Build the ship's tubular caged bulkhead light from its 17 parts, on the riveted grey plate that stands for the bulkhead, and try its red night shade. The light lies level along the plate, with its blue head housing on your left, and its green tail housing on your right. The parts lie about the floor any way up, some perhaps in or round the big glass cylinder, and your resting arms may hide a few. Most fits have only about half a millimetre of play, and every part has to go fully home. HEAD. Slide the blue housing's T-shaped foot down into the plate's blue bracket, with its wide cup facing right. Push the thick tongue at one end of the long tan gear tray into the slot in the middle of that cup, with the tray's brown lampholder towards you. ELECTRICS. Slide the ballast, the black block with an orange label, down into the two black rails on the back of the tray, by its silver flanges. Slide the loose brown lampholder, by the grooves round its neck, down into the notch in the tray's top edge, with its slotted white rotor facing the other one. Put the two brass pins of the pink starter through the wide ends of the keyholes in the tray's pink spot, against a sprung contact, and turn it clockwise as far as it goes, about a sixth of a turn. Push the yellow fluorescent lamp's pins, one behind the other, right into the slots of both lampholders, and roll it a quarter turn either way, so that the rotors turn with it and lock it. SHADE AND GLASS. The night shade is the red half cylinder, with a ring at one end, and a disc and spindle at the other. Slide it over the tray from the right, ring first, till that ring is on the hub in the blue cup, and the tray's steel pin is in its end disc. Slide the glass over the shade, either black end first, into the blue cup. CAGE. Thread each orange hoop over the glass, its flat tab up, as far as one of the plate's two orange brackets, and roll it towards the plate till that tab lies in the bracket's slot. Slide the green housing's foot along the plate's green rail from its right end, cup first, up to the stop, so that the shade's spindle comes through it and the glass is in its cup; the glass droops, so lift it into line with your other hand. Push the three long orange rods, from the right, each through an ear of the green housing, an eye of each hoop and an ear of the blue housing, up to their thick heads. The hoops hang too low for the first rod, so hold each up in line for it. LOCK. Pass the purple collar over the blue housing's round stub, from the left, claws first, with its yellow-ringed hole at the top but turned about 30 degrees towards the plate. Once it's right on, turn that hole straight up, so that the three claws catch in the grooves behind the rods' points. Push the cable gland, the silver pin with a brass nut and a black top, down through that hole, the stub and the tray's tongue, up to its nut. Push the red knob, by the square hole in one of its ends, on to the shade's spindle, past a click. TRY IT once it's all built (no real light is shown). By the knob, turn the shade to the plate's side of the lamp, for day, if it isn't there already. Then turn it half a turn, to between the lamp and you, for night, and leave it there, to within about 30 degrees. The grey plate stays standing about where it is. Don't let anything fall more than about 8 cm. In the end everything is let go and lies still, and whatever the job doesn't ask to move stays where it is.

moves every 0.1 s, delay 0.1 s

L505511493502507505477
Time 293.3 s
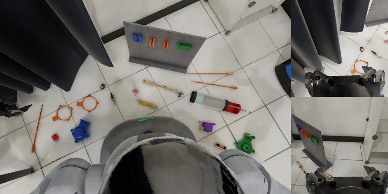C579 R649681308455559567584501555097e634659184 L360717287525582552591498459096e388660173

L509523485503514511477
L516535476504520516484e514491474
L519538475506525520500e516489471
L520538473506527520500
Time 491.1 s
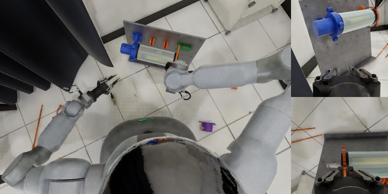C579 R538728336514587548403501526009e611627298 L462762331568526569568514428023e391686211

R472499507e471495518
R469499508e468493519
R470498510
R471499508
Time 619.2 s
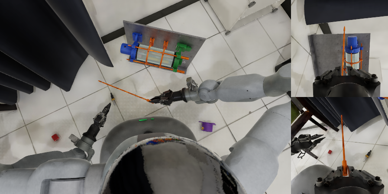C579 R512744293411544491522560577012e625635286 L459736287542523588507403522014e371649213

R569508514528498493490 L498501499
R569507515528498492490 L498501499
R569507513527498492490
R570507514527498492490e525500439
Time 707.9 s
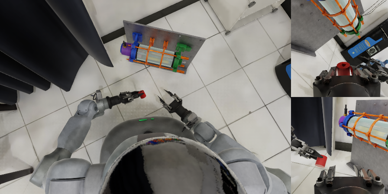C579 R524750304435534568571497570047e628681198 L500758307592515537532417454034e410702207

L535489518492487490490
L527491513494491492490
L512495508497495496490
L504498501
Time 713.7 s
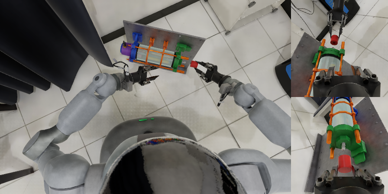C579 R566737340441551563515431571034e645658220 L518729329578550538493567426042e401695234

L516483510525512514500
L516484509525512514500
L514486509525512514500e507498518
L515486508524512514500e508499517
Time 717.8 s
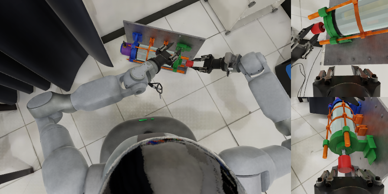C579 R562737341431569523522490597034e639671238 L540704353564539566426508567042e408680271

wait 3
R500500500
R499499500
R498499500
R497499500
R496500501
R496500501
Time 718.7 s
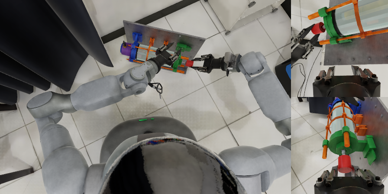C579 R561737341431569523523491597034e639671238 L540704353564539566426508567042e408680271

R496499501
R496499501
R496499501
R496500501
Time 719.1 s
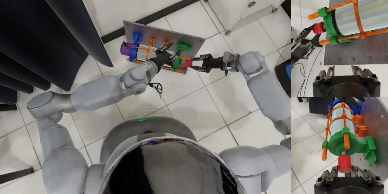C579 R560737342431569523522491597034e638672239 L540704353564539566426508567042e408680271

R496500501
R496499501
R497500501
hold
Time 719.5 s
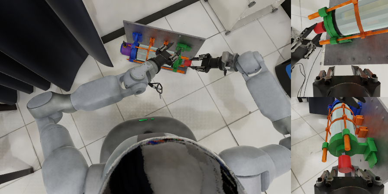C579 R559737342431569523522491597034e638672239 L540704353564539566426508567042e408680271

hold
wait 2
R498499500
R496499501
R495500501
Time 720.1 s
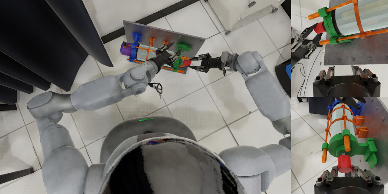C579 R558737342431569523523491597034e637672239 L540704353564539566426508567042e408680271

R494500501
R494499501
R494499501
R494499501
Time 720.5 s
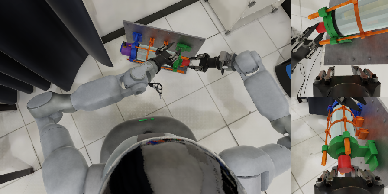C579 R556737342431569523523491597034e637673240 L540704353564539566426508567042e408680271

R494498500
R495498500
R494497500
R495497499
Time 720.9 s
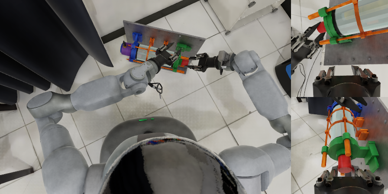C579 R555737343432570523523491597034e637674240 L540704353564539566426508567042e408680271

R495497499
R495497499
R495498499
R495498499
R495497499
R495497499
R495498499
R495498499
R495497499
R495497499
R495497499
R495498499
R495498500503500500490 L485503498499499498500
R496498501505500499490 L471506496498499495500
R496498501509500498490 L453512494497499493500
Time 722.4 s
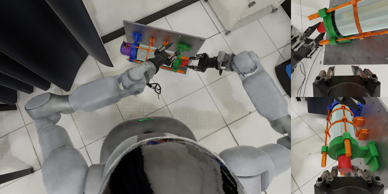C579 R555737343433570525523488597034e637673239 L537705352565538566426511566042e404679268

R496498500512500497490 L445512492497499491500
R496497500516500496490 L442514493496499492500
R496497500519499496490 L446513493496499492500
R496497500521499495490 L447511494497498492500e471484461
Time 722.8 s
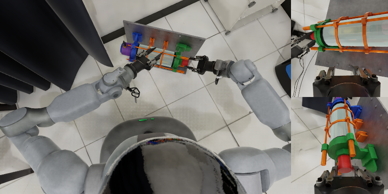C579 R555737343437566540522465591034e640670232 L513710348569531565428525565042e387672250

R496497500521500495490 L446514494496498493500e475484462
R496496500521500495490 L445514495496499493500
R496496500522499495490 L444514496497498492500
R496497500522499496490 L440516495496498492500
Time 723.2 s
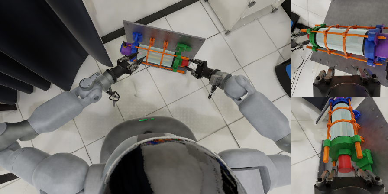C579 R555737342441557558518440578034e641668225 L494713345572525565431535563042e379665238

R496497500521500496490 L437518494495499492500
R496497500519500496490 L439516497496498493500
R496497500518500496490 L445516497497497494500
R496497500515500497490 L458512497498498495500e496496486
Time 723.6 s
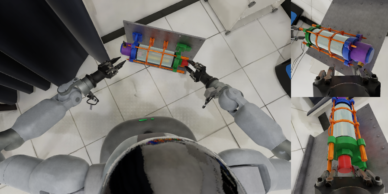C579 R555737342445541572512418556034e640670219 L471719341574519564436547561042e374657229

R496498499512500499490 L466510498498499497500e498498489
R497498499507499500490 L482504500
R497498499 L492502501
R497498500e497504497
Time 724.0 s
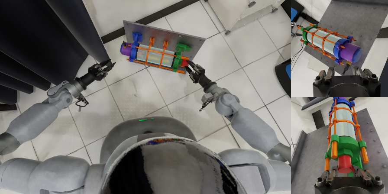C579 R555737342446532578510410543034e638673217 L460722340574517565437551559042e373656226

R496498500e497504497
R496498500
R497498499
R497497499
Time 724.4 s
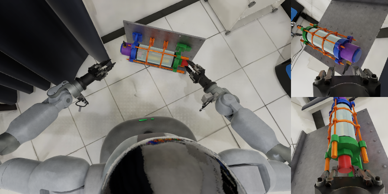C579 R555737342446531578510410543034e638674216 L460722340574517565437551559042e373656225

R496497499
R496498500
R497498500
R497498499
R496497499
R496498499
R496498499497500502490
R496498499495500502490
R496498498491499503490
R496498498488499504490
R496498499485499505490
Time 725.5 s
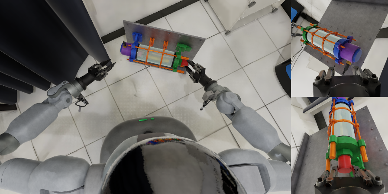C579 R555737342445538575513416552034e638672217 L460722340574517565437551559042e373656225

R496498498482499505490
R496498498480499506490
R496498499479499507490
R496498499479499507490
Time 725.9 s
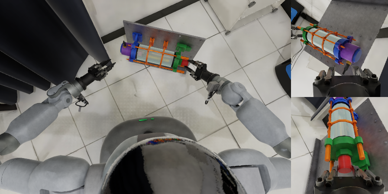C579 R555737342442553562518435574034e640669222 L460722340574517565437551559042e373656225

R497498499479499506490
R497498499480499507490
R497498499480499507490
R497499499479499507490
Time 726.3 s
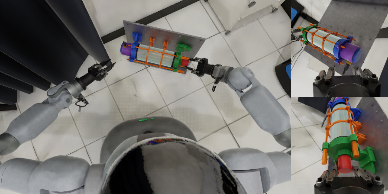C579 R555737342437565542522463590034e640670231 L460722340574517565437551559042e373656225

R497499500479500507490
R496499500479500507490
R496499500478500507490
R496499500478500508490
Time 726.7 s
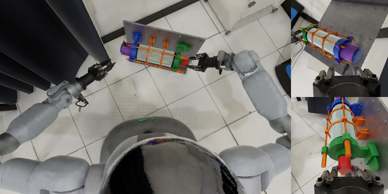C579 R555736343432571520523495597034e635675242 L460722340574517565437551559042e373656225

R496499500479500508490
R496499500480500507490
R496499500481500507490
R497499500484500506490e493492529
